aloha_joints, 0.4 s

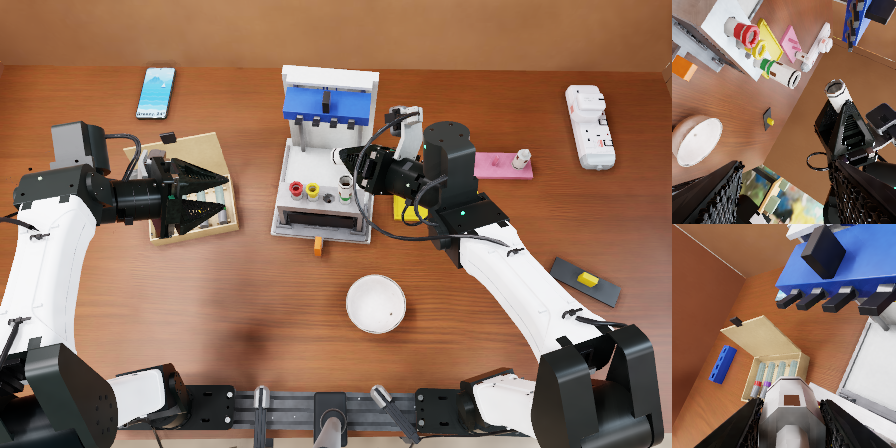R joints 19 80 50 6 -32 35, 363 -39 247, 58 74 -35, 37 -62 -69, 25. L joints 12 78 63 -58 62 -41, 289 165 255, 34 -83 -45, 49 -26 83, 42. Camera -44 -21 886, 41 1 -91, 1 -100 0
[0.211, 1.364, 1.099, -1.006, 1.082, -0.708, 0.47, 0.337, 1.388, 0.868, 0.096, -0.550, 0.608, 0.29]

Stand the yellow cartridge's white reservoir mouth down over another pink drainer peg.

[-0.025, 1.450, 1.227, -0.940, 0.771, -0.384, 0.46, 0.135, 1.482, 1.077, -0.287, -0.284, 0.428, 0.00]
